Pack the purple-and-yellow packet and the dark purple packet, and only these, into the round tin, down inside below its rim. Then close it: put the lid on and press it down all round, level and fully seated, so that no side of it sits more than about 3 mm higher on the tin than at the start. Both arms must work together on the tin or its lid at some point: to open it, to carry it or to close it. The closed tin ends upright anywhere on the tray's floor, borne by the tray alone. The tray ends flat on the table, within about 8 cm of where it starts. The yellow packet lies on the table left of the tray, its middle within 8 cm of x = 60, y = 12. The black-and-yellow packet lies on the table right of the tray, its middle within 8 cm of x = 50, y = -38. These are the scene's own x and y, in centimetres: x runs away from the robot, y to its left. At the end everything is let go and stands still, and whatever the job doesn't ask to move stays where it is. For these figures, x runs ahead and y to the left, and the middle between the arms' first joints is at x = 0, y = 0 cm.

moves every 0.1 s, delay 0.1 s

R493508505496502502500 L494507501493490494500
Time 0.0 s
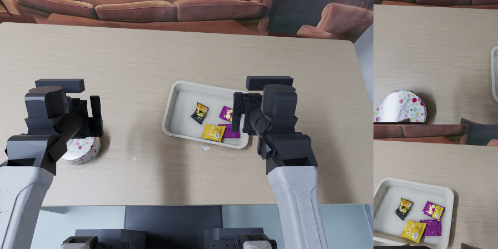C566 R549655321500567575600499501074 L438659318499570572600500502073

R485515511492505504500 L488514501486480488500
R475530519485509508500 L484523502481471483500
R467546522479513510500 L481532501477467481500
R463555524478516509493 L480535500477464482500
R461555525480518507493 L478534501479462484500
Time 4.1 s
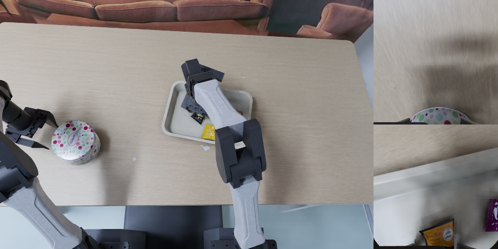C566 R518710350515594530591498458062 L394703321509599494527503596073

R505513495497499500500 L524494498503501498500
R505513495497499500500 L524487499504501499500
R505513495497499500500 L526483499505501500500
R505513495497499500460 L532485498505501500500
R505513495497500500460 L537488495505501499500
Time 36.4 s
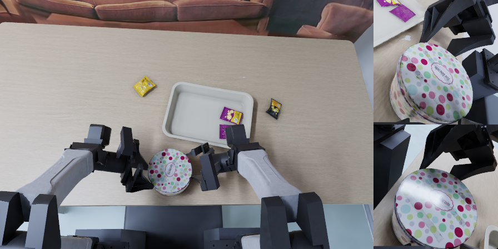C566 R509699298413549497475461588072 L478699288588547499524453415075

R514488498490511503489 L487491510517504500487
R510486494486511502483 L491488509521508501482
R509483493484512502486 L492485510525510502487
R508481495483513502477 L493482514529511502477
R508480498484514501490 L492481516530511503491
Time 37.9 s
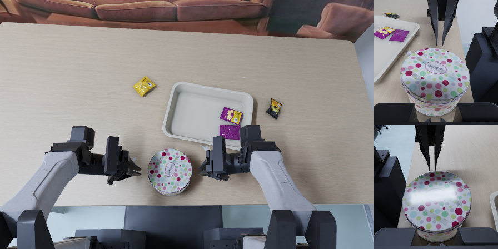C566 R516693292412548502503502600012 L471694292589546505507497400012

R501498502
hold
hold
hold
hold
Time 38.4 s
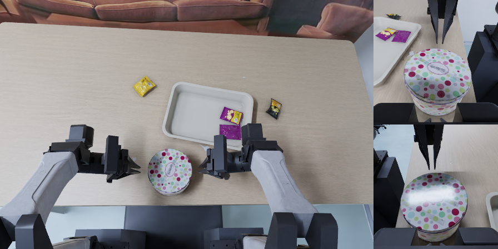C566 R516692293412548503504501600012 L470693293588548506507499400012

R499503502504498501515 L502503499496498499516
R498506503508496501515 L503506497492496498516
R498510503510495501522 L504509494488495497522
R497513502511494502513 L505512493486494497513
R497513496505495502507 L505512492487495497508
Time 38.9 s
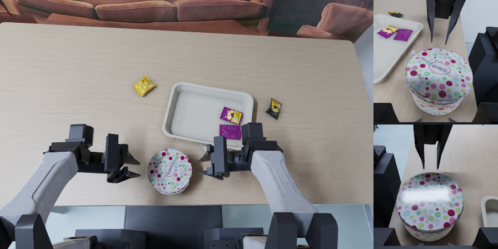C566 R516692295412548504500491600040 L470693293588548507510496401040

R497514495504495502513 L506515489486495497514
R496515496505495502516 L507517487484495496516
R496516495504496502506 L507518485484496496507
R496517494503496503513 L507518484483496496513
R495517494503495503515 L508517484484496495516
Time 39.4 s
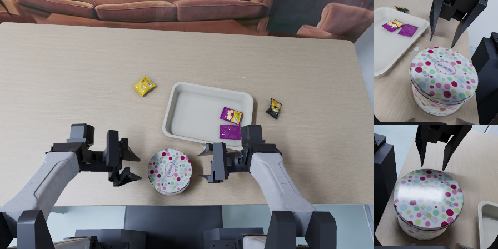C566 R516694297412548506495479598062 L470695294588548508517487402063

R495517493503495503507 L508516485485496495507
R496514492501496502500 L508514485487497495500
R496512492498498502500 L507511485489499496500
R496510492497498502500 L507509486491500496500
R496510491496499502500 L506509487492500496500
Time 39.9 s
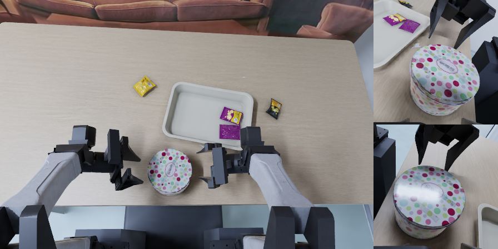C566 R516696298412547506491472596074 L471697293588547509520480404075

R496511491495499502500 L506509487492500496500
R496511490495499502500 L506509487492500496500
R497508492496499502500 L505507490494501497500
R498504496 L503503495497501498500
L502501498
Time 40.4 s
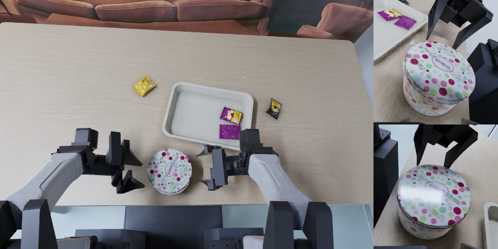C566 R515699296411546504491475596074 L472699290589545505520473406075

hold
hold
hold
hold
R495500499500499500500 L505501500500501501500
R489500499500497500500 L511501501500502502500
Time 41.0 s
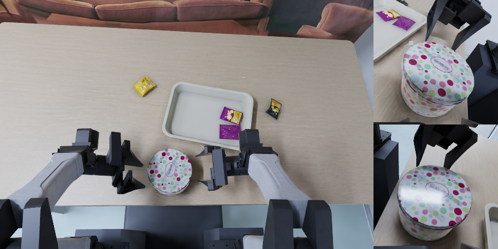C566 R515699296411545504491475596074 L473699290589544505519472406075

R484500498499496499500 L515501501500503502500
R483500497497496499500 L514501501498502502500
R487501497496498499500 L509502500498501503500
R492501498497500498500 L505503501498500504500
R494501500498500497500 L503504501498499504500
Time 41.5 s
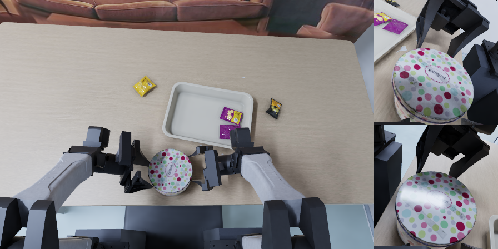C566 R510699296411545499486473595074 L479699290590544500513473405075

R494502498498500497500 L503504502499499504500
R492498497498499499500 L505500500499500502500
R491495495498498502500 L508496498499502499500
R489492494498497504500 L510492497500503496500
R486489492498496506500 L512489497501504494500
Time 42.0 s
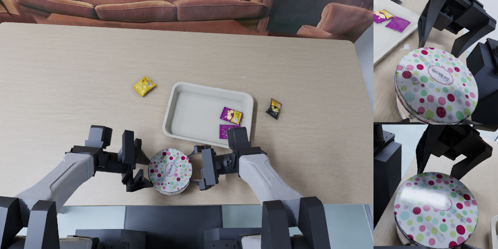C566 R508699296411546499486475596074 L479700291588547501515474405075

R483487490498495508500 L515486497501505492500
R481484488498494510500 L517484497502505490500
R478482487497493512500 L520481497502506488500
R475479485497492514500 L522478497503507487500
R475479485497492514500 L522478496502507487500
R476479485497493514500 L521478496502507487500
R476479487499491514500 L521477497500505487500
R475478488501490514500 L521476499498504487500
R475477491504489515500 L521475500495503487500
R475477492506489515500 L521475501493502487500
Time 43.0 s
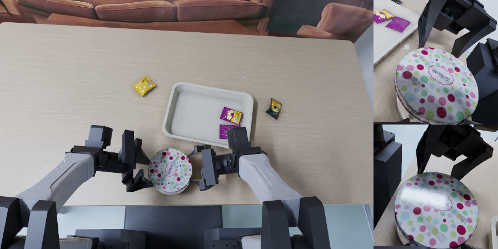C566 R508699296411546499485474596074 L479700291588547501516473405075

R475476493509488515500 L520473502490500487500
R474476493510487515500 L520472502488499488500
R474475493512485515500 L519471503487497488500
R474474493514484515500 L518470503486496488500
R473475492511485515500 L518471503490498488500
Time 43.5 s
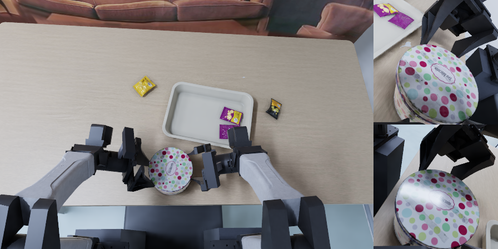C566 R509699297411546499480465591075 L480699290588547501521462410075

R473475490507487516500 L517473505495500488500
R472476489504489516500 L517474506498502488500
R472477488502490516500 L517474507500503489500
R476480489501492514500 L514477506501503490500
R479482491501493511500 L512480506501503492500
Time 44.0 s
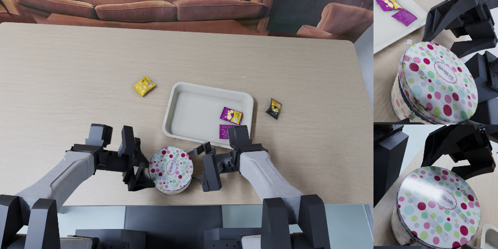C566 R509698298412547498476458587074 L480699289589546501525455414075

R482485493500494509500 L509483505501502494500
R485487496500496508500 L507486505501502495500
R488489498501497506500 L505490504500501497500
R491492500501498504500 L503492504500501498500
R494494502501499502500 L501495504500501500500
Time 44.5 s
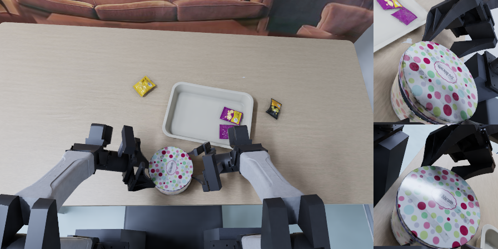C566 R509698298412547498476458587074 L480698289588547501525454415075

R497496505501500500500 L499498504500500501500
R504496503499503500500 L491498505503500500500
R511495502497505502500 L484497505505500498500
R514493499492508502486 L483495508512502498487
R514491497488510501487 L485492514520505499487
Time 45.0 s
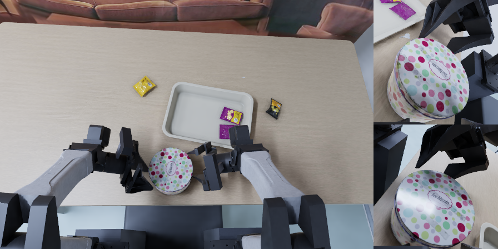C566 R510698298411547499478459589068 L477699287588547499525451416069

R510488495485511500482 L489489514524508501482
R509485496483512500487 L490486515527510502487
R509482497482514499475 L489483517530510502476
R509481499482514499491 L489481520531510502491
R509480499482514499475 L488480521532510503476
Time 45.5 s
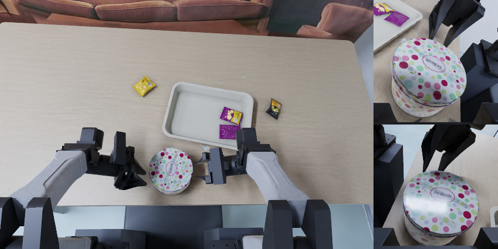C566 R514697294411546500490482598028 L474698287589546500516469406029

R510481499481515498491 L489480521532511503491
R508484502488511498491 L491483519526508503492
R506486505495507498507 L492487517520505503507
R504489506499504498500 L494488515513502503500
R504490507501503498500 L494489513510500502500
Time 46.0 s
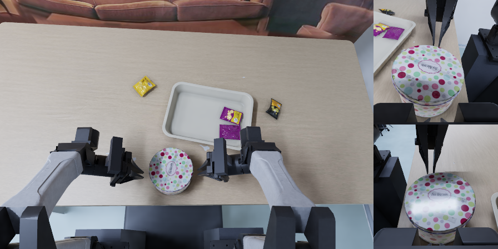C566 R516695291411546501502502600011 L472696289589546501506491401013

R504490508502503498500 L494489512509500502500
R504490508502502498500 L494489512508499502500
R503492506502502498500 L495491510506499502500
R503496504 L497495506503500502500
R502499501 L498499502
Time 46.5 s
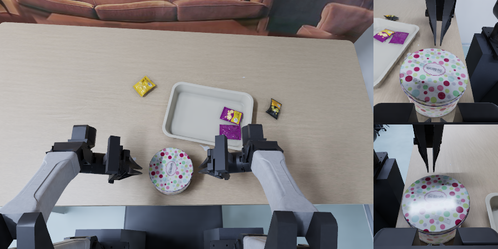C566 R516692293412547503504501600011 L471693292589546504506498400012

L498501501
hold
hold
hold
hold
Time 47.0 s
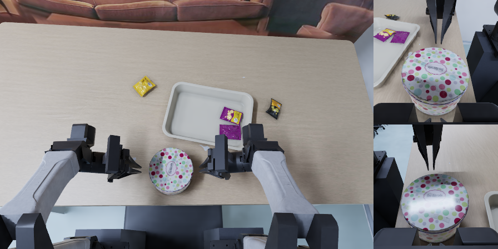C566 R517692293412548504505501600011 L471693293588548504505499400012

R496500500 L505501501
R493500501500498500500 L509501502
R490500500 L512501502498501501500
R489501501 L515502500497501501500
R489503500499497498500 L513503499497501502500
R490505498498497496500 L511505498497501504500
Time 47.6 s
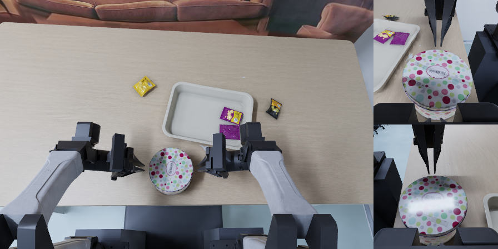C566 R515692294412548503504501600011 L474693294587548504504500400012

R490506498499497495500 L509506497497501505500
R491507499499498495500 L508507498497501505500
R491503498499498499500 L509502497498501501500
R490498496499497503500 L510497497499502497500
R491497496500497504500 L509496497499501496500
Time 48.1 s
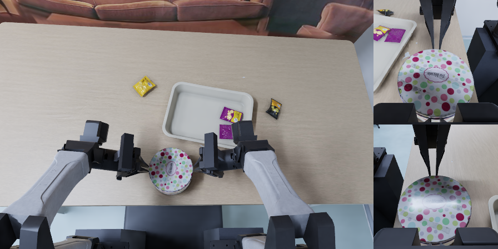C566 R512693294415552501502502600011 L476694294585552501502499400012

R491497497500497504500 L509496497499502496500
R491497497500497504500 L509496497499502496500
R491497497500497504500 L509496497499502496500
R491490497500497504500 L509489497500502496500
R491484498501497504500 L509482498500503496500
R492478498501497503500 L508477497500503496500
R493475499502497503500 L508474498501503496500
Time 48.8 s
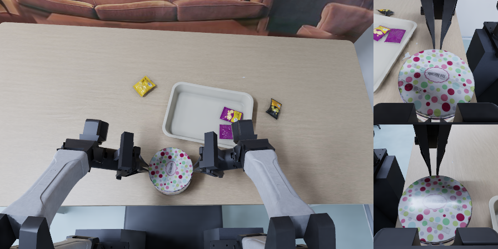C566 R512691293415552500502503600011 L476693294585553501503497400012

R493471501503497502500 L507470499503503497500
R494470503505497502500 L506467501505503497500
R494478502505497502500 L506474502505503497500
R494487501504497502500 L507484500504503497500
R494495498501497502500 L507493498502503497500
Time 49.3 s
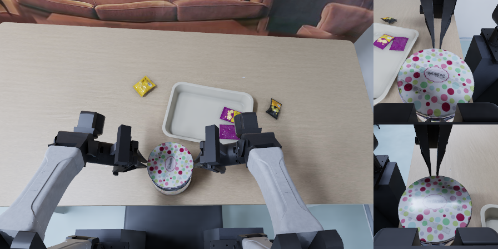C566 R512682295415553501502501600011 L476684295585553501502499400012

R494497498501497502500 L506495496501503497500
R494497498501497502500 L506495496501503497500
R494497498501497502500 L506494497501502497500
R495497499501498502500 L507494498501502497500
R495497499501498503500 L506495498501502497500
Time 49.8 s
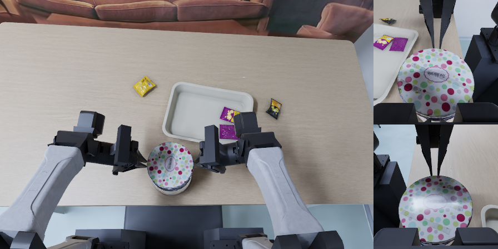C566 R512682294415553501501501600011 L476683295585553501501500400012

R495497499501498503500 L506495498500502497500
R495497499500499503500 L506495498500502497500
R495497499 L506495498500501497500
R496497499 L506497497500501497500
R496497499500499503500 L505497497499501497500
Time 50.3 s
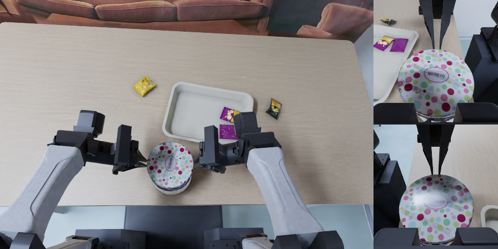C566 R512682294416553500500500600011 L476683295585553501500501400012

R495497499500499503500 L505498497499501497500
R495496499500499503500 L505498497498501497500
R495496499500499503500 L505498497498501497500
R495496499500499503500 L505498497499501497500
R495496499499499503500 L505499497499501497500
R495496499500499503500 L505499496498501497500
R495496499500499503500 L505499496498501497500
R495496499500499503500 L505499496498501497500
R496496499500499503500 L505499497498501497500
R482498503499494504500 L493501492497497496500
R469500507498489504500 L481504486496492496500
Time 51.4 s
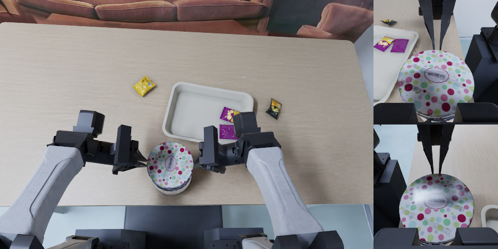C566 R512682294416554500500500600011 L476682295585553502501502400012

R457500509497485504500 L472504485497488496500
R454500509497484504500 L470506482497487495500
R463498507499488505500 L479506485497490495500
R462497506499487505500 L479506486497490495500
R459498506498485505500 L477506486497488494500
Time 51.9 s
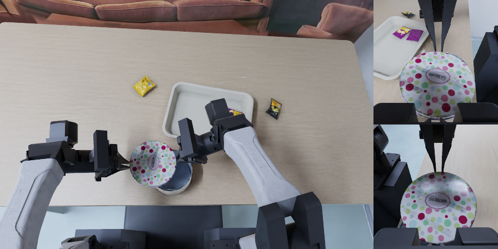C566 R498683298418555483481501598011 L463682293583554517518503402012

R466498505498488505500 L484506487497491494500
R467499504498489505500 L486506489498492494500
R465498502497488505500 L484505489498490494500
R458499503497486505500 L479506489498488495500
R458500503497486505500 L479506489498488495500
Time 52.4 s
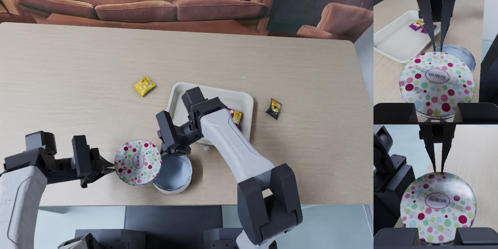C566 R486682301422555470465502594011 L452681291579553530534503406012

R461501502497487505500 L482506489498489495500
R462500502497488505500 L484507490498489495500
R464501500497489505500 L486507491498490495500
R465501500497490505500 L487507491498491494500
R467502498497490505500 L488508491497491494500
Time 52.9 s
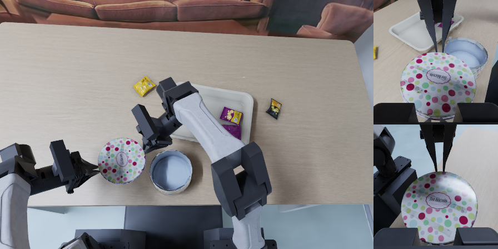C566 R474682305428555457451503587011 L441681290573553543548504413012

R468503498497490505500 L489508493497491494500
R470504497496491505500 L491509492496492493500
R471505497496491504500 L494511491496492492500
R473507496497491505500 L495512492496492493500
R474509496498491506500 L496513493497491493500
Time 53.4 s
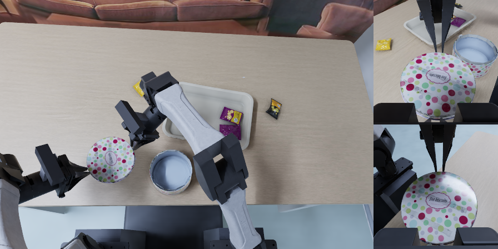C566 R465682307433555450441502581011 L435681289568552551558505418012

R475523496497494505500 L495525495497493494500
R475535496496496503500 L494536496498496494500
R481531493494498502500 L499531494497497493500
R487536490493499501500 L504537493496498493500
R490539489494499502500 L506541494497498494500
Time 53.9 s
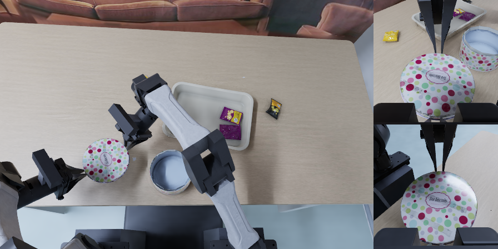C566 R459690310434555448436497577011 L430688290565552556562507422012

R494546485492499500500 L508549492495498493500
R496549481490499499500 L511550488493498491500
R497544480489499499500 L513542486492498491500
R498539479489499498500 L515534484492498490500
R498530481490499499500 L514527485492498491500
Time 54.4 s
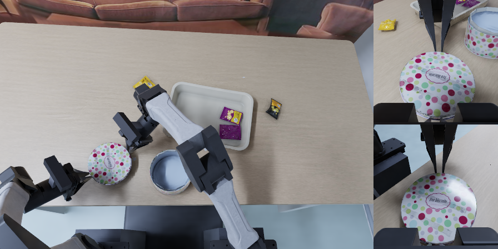C566 R458703310434555448436497577011 L429703290565551556562508422012

R498525482491499499500 L514524485493498492500
R498523483492499499500 L513522485493498492500
R498525484492499499500 L514522484492498492500
R498522484492500499500 L513519484492498492500
R498519484492500500500 L513515484492498492500
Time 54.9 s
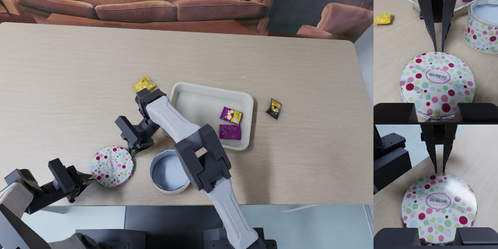C566 R459708310435555447436499577011 L430708290565551556562506422012

R500516487493500499500 L509513484493497493500
R503515490493501499500 L506513484493496494500
R505515494493501498500 L503514483493496495500
R508517497494501497500 L501514482493496496500
R510518501496502497500 L499515481492496496500
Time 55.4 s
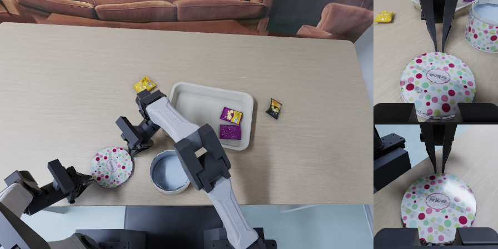C566 R458709309434553447436499577011 L430708289565551556563505423012

R512517506497503496500 L497515481492496498500
R516509510496504499500 L493509482495493497500
R519503514496505501500 L490502483498491496500
R517505513497505500500 L492504485498493497500
R517510513498504498500 L494507488497496500500
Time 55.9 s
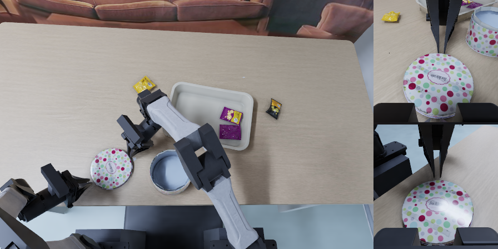C566 R458707309431548445437499578011 L428707287564547561568501427012

R515513510499503496500 L496510490496498501500
R514514508499502495500 L497510489494498501500
R515516508499503494500 L497511488494498501500
R515517508499503494500 L497511488494498501500
R514517506499502494500 L498511488494499501500
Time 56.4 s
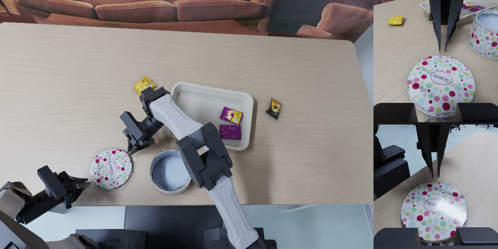C566 R459705311429546446438498579011 L427706287563545563570503428012

R512515503499501494500 L501510489494500500500
R508511501500500496500 L503509491495500499500
R504505499 L503506494496500499500
R502502499 L502503497
R502501498
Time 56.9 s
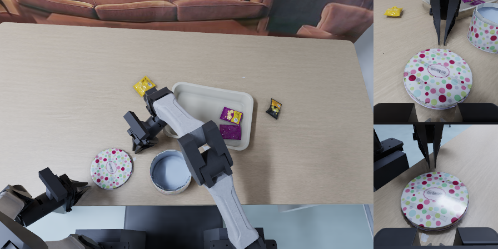C566 R462709312431549447439500580011 L427709284562549561570500429012

R501500498
R501500498
hold
hold
hold
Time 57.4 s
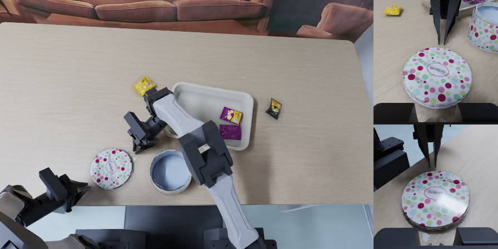C566 R462710312431549447439501580011 L427709284562549561570499429012

hold
R498482502501501501500
R496466504502501502500
R496453507503501502500
R493442512506501504500
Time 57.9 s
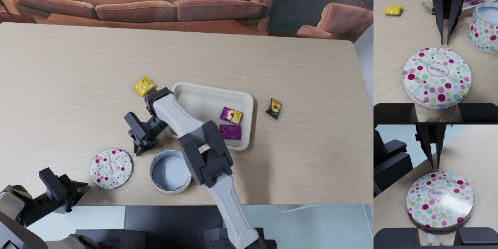C566 R463708310432548445439506579011 L427709284562549561570499429012

R505440515507505501505
R519442515507509496505
R538442521508514492511
R552444524508518488507
R564461526507520486510
